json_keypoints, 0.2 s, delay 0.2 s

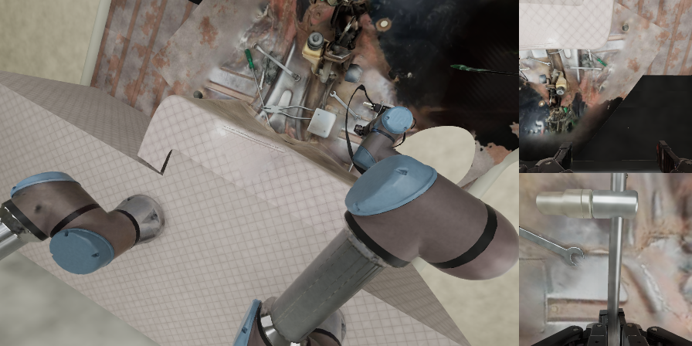R 529 -238 57, -20 -3 -98, 13 -99 0, 12. L 374 368 922, 50 2 -87, 0 100 2, 87. Camera 471 -31 1105, -27 11 -96, 43 -88 -22
{"right": {"points": [553.5, -234.7, 174.1, 526.9, -221.8, 56.6, 531.3, -254.0, 56.6]}, "left": {"points": [313.9, 365.7, 1025.4, 373.7, 421.7, 922.6, 374.1, 314.4, 920.5]}}

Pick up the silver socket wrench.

{"right": {"points": [574.1, -232.1, 200.7, 557.5, -224.2, 81.7, 560.2, -244.0, 81.7]}}
